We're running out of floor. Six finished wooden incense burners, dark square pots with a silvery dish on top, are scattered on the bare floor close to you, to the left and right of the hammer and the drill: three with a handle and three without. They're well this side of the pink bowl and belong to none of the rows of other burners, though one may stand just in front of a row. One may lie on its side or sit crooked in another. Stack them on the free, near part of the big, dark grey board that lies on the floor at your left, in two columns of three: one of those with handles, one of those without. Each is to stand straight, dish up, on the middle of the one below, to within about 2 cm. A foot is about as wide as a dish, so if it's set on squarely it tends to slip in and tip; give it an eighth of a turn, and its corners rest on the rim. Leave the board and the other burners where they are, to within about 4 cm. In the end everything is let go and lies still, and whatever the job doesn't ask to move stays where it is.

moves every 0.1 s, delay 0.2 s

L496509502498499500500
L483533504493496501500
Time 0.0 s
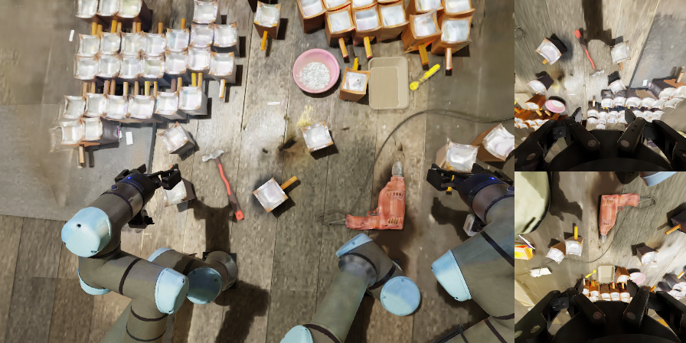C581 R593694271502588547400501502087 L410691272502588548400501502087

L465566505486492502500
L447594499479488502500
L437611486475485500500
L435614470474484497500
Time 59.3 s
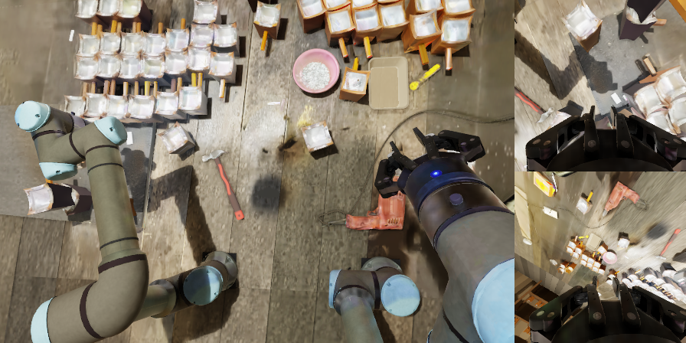C581 R543624274500582558415531457035 L351741302500600499415501553035

L617534504500532500500
L595529495500527500500
L571522491500521500500
L543513493501513500500
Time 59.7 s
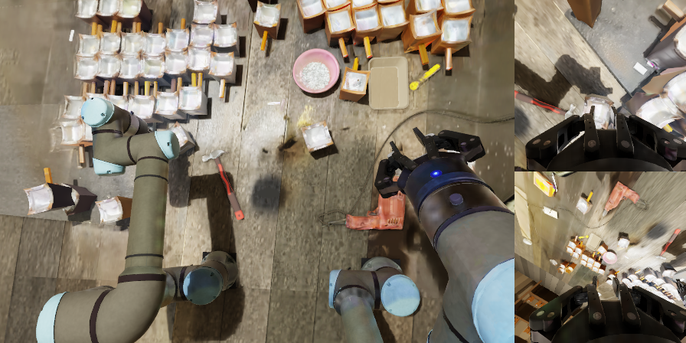C581 R543624274500582558415531457035 L385751303500600499436501577035

L519505496501505500500
L504501499
hold
hold
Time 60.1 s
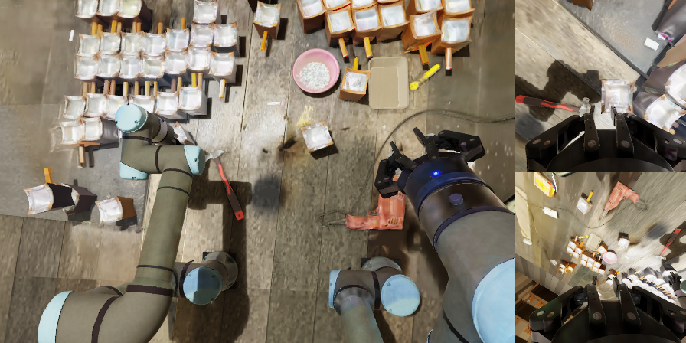C581 R543624274500582558415531457035 L395755301500600500445500584035

hold
L497503498
L494507497
L491511496
L491512496
L492514496
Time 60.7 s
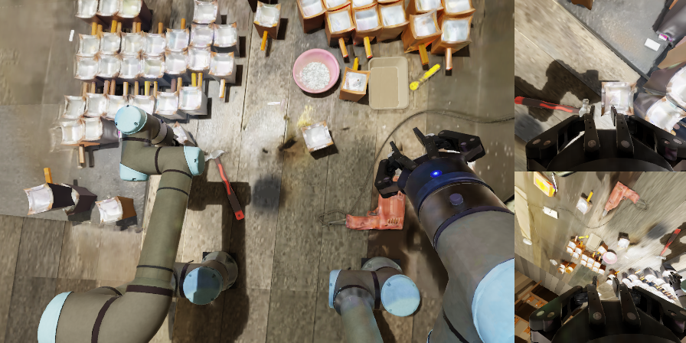C581 R543624274500582558415531457035 L394756300500600500445500583035

L493514496
L495515497
L495515497
L497516498
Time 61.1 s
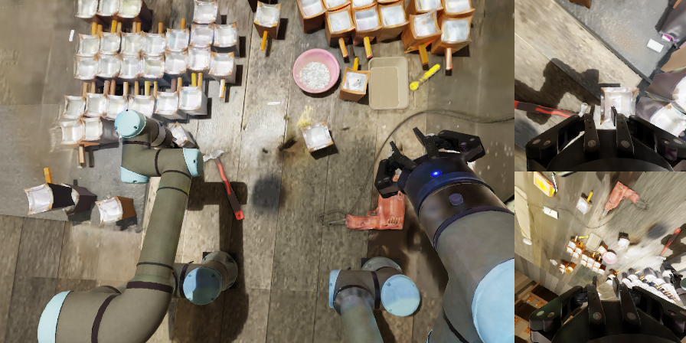C581 R543624274500582558415531457035 L391761298500600500445500583035

L498516499
L500516500
L500515500
L500510499
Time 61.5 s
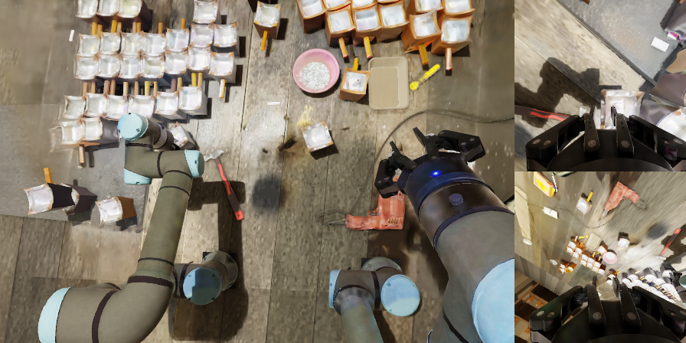C581 R543624274500582558415531457035 L390766298500600500445500583035

L500508499
L500507500
L500506500500501500465
L500503500500501500465
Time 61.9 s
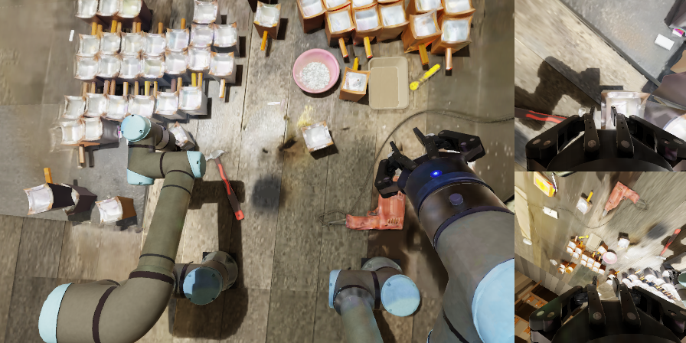C581 R543624274500582558415531457035 L390770298500600500445500583035

L500501500499501500468
L500500500500500500485
L500500500499500500490
L500500499500500500490
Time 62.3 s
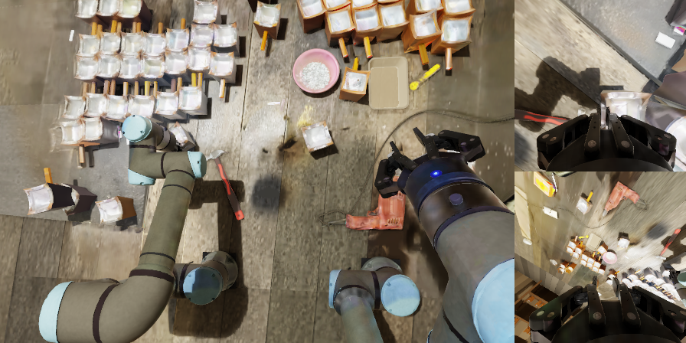C581 R543624274500582558415531457035 L390770298500600500446500584011

L500500500500500500490
hold
hold
hold
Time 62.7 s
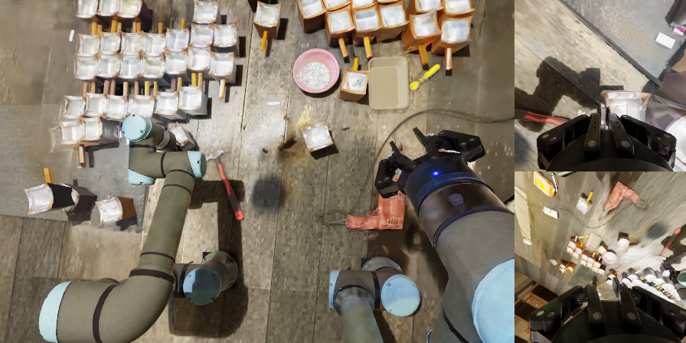C581 R543624274500582558415531457035 L390770298500600500446500584011

hold
L500494500
L500488500
L500483500
L499482501
L500482501
L500482501
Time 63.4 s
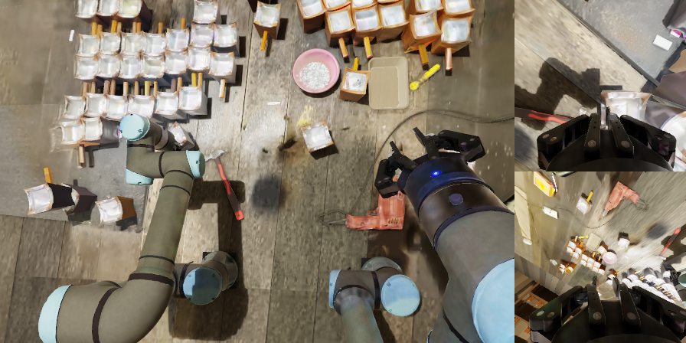C581 R543624274500582558415531457035 L390766298500600500446500584010

L500488501
L500494502
L500498502
L500498502
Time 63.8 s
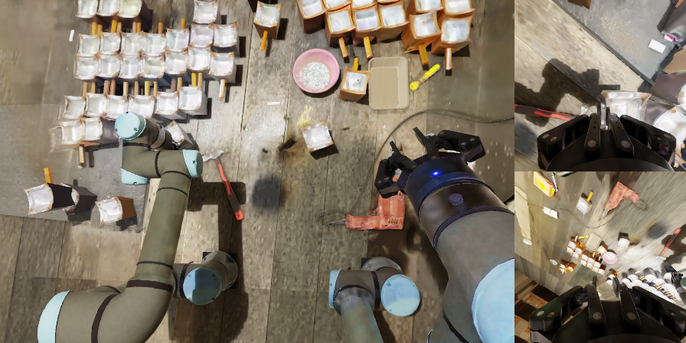C581 R543624274500582558415531457035 L390762298500600500446500584010

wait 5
L491494496500498500490
L468479485500494500490
L437457466500488501490
L413436443501484501490
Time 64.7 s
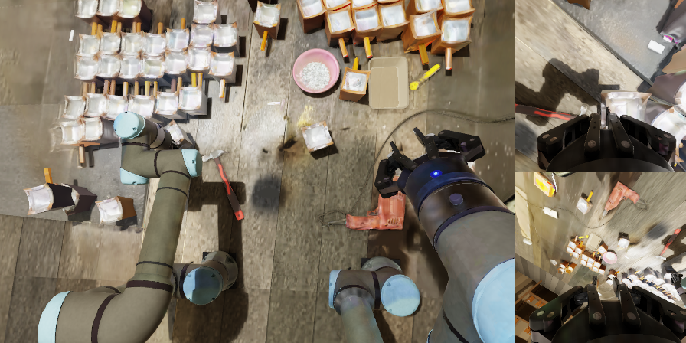C581 R543624274500582558415531457035 L387760296500600500444500583010

L404424419501480501490
L409419400502479501490
L445448431501486501490
L458451427501487501490
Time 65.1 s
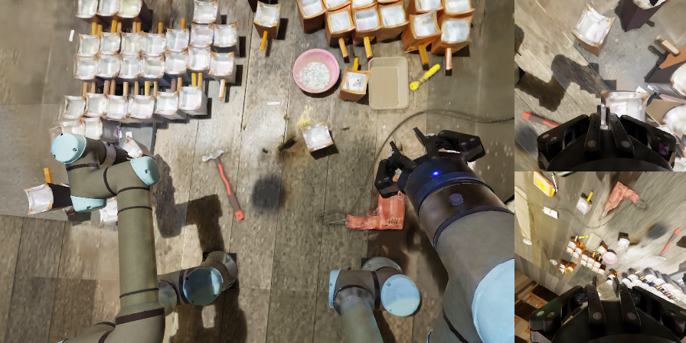C581 R543624274500582558415531457035 L354735271499600501426499567010

L467453422500487501490
L465444405501484501490
L483465438501490501490
L494485471501495500490
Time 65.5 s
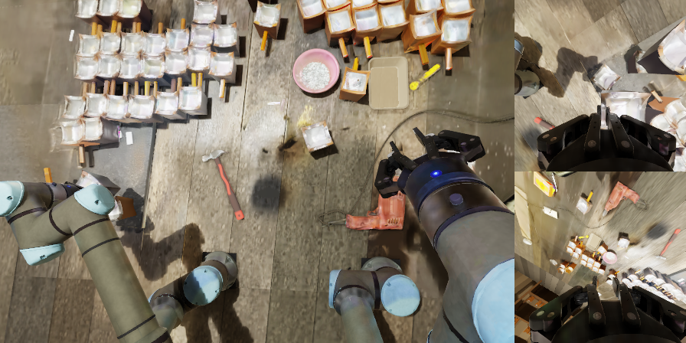C581 R543624274500582558415531457035 L340716242498600501416498553010

L499496493
hold
hold
hold
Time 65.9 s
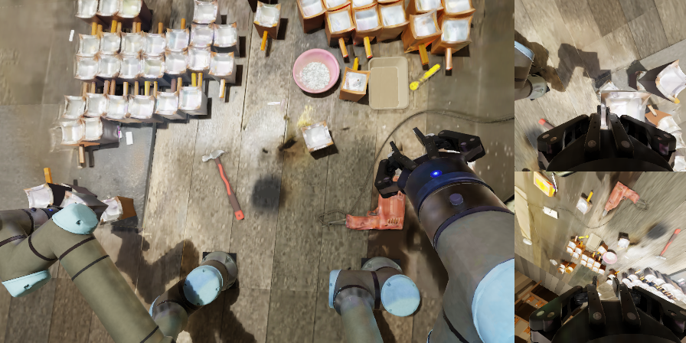C581 R543624274500582558415531457035 L338712235498600502413497550010

L499505498
L498511497
L497515497
L498515497
L498515497
L498516497
L498515497
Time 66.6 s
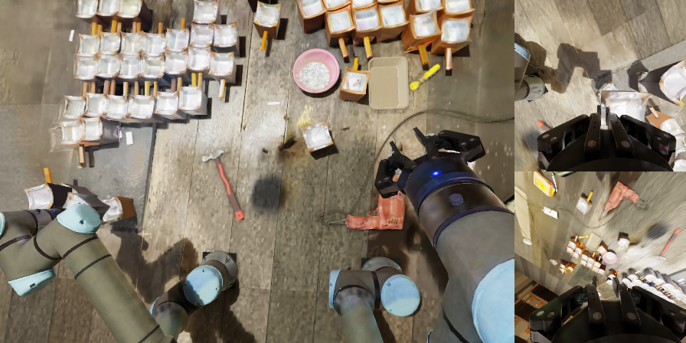C581 R543624274500582558415531457035 L337718234498600502413497550010

L499516498
L499516498
L499516498
L499516498
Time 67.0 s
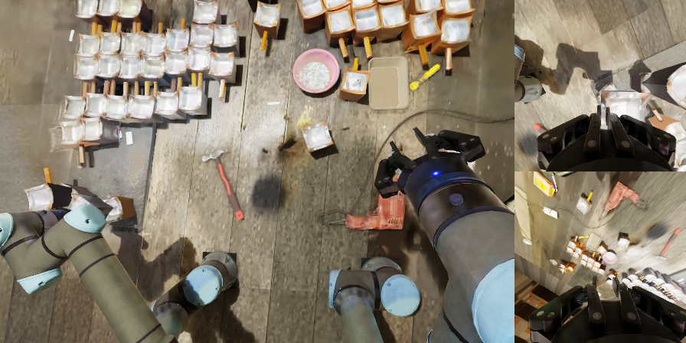C581 R543624274500582558415531457035 L336723233498600502413497550010

L499517499
L499516500
L500516500
L500513500
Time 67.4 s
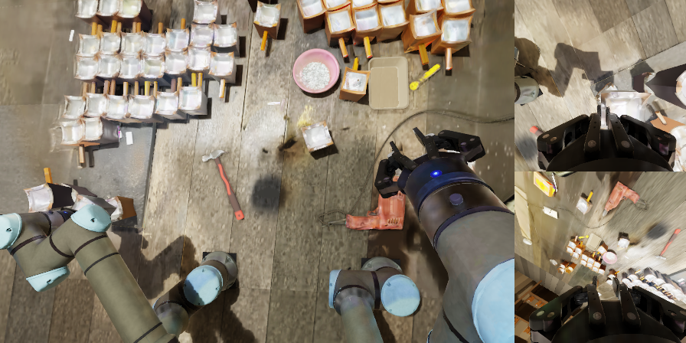C581 R543624274500582558415531457035 L336729233498600502413497550010

L500511499
L500507500
L501505500
L500504500
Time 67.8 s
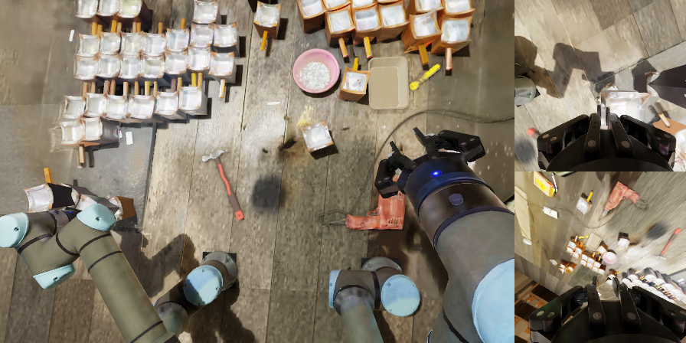C581 R543624274500582558415531457035 L336733232498600502413497550010

L500503500
L500502500500500500525
L501501500499500500525
L501501500499500500525
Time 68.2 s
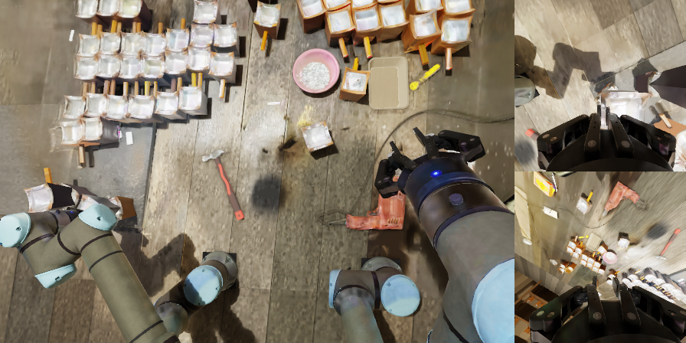C581 R543624274500582558415531457035 L336733233498600502413497550010

L500501500500500500512
hold
hold
hold
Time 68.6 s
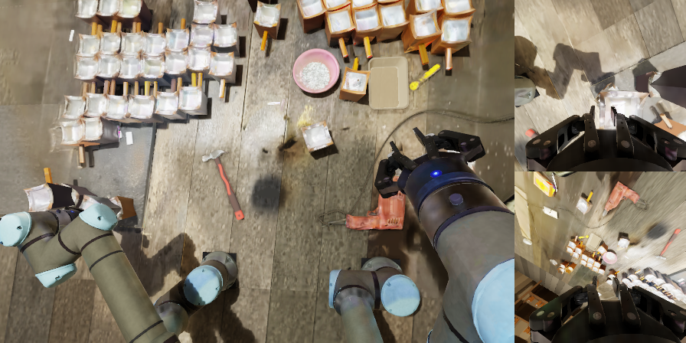C581 R543624274500582558415531457035 L336734233498600502413497550035

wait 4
L501495500
L501489500
L500484500
L499483500
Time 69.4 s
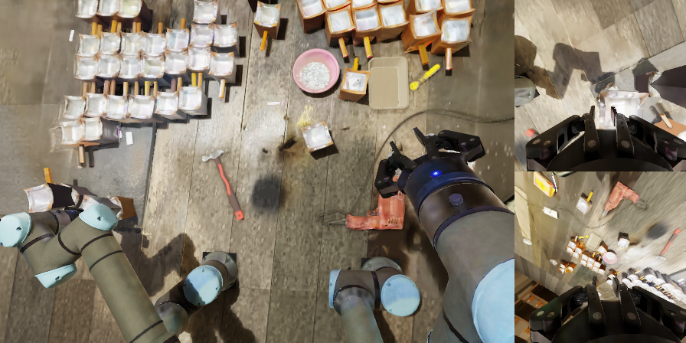C581 R543624274500582558415531457035 L336732232498600502413497550035

L500484501
L501484502499500499500
L502484504
L502485506
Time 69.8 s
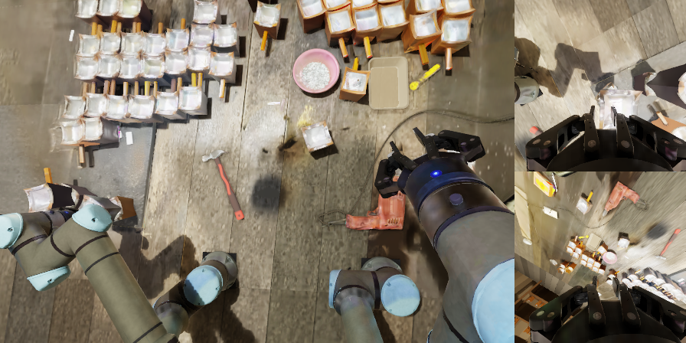C581 R543624274500582558415531457035 L337726233498600501413498550035

L504486508
L504487508500500499500
L505488509
L505488510
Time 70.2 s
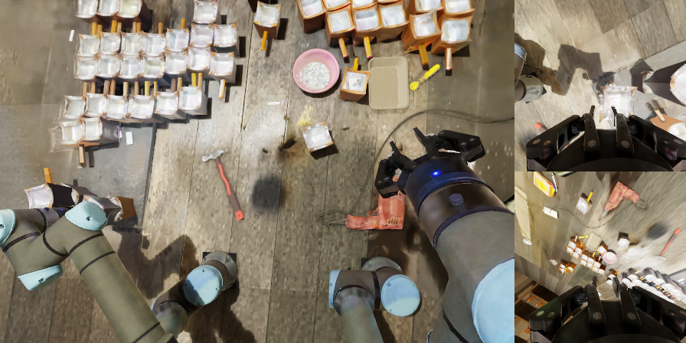C581 R543624274500582558415531457035 L338722235499600501413499550035

L504492507
L501496503
hold
hold
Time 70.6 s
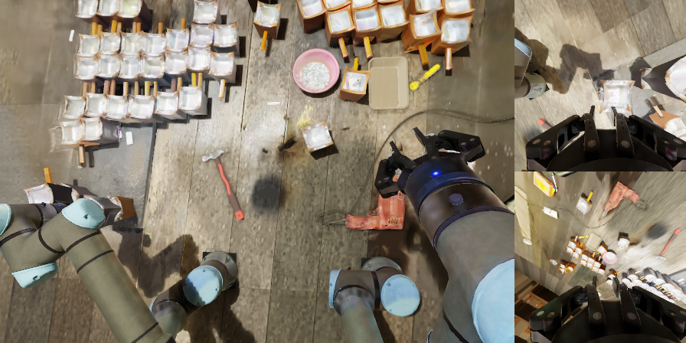C581 R543624274500582558415531457035 L339719237500600500413500550035

L501500504499501499500
L504501515
L510503531500504500500
L518505548501505500500
L527507563501508500500
L538509574500509500500
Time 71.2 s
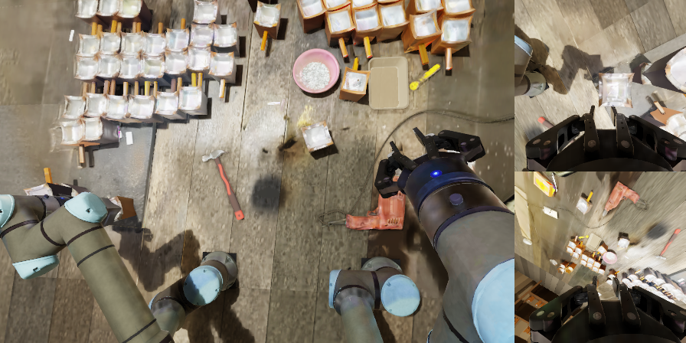C581 R543624274500582558415531457035 L342720246500600500415500553035

L551511583500510500500
L566513589500511500500
L582515592500512500500
L598517590500514500500
